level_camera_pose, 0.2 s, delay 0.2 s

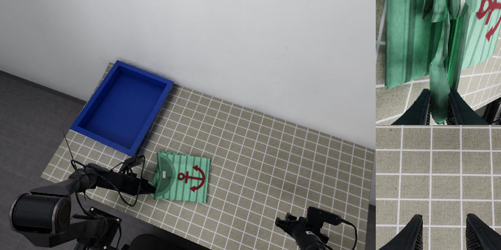R 338 826 30, 15 88 46, 94 1 -33, 31. L -134 895 129, 73 67 -10, 68 -73 3, 12. Camera 953, 0 92 39, 100 0 0
R584707257515588546594501467031 L467724282573567490568427503012

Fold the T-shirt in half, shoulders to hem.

R584707257515588546594501467032 L467724282573568489568427504040
